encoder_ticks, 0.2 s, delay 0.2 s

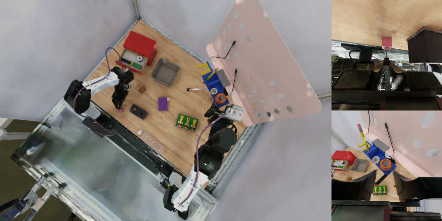R joints 7 83 107 -38 -10 -2, 411 -226 434, 93 28 -25, 29 -96 0, 53. L joints -7 96 60 -79 12 -24, 143 238 82, -45 -17 -88, 34 -94 0, 15. Camera 170 -107 1087, 13 8 -99, 60 -80 1
2133,2995,3264,1618,1937,2024,53,1970,3141,2730,1144,2190,1777,15

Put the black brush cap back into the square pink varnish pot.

2133,2995,3264,1618,1937,2024,52,1969,3154,2708,1178,2191,1775,0
